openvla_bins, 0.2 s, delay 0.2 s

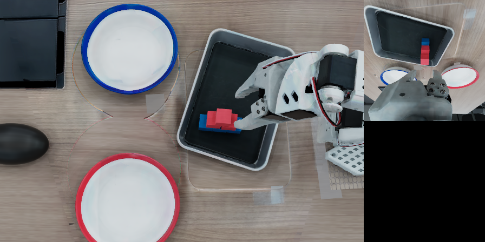R 75 -16 570, -45 14 88, -6 98 -19, 29. Camera 666, 0 -21 -98

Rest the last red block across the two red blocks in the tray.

done
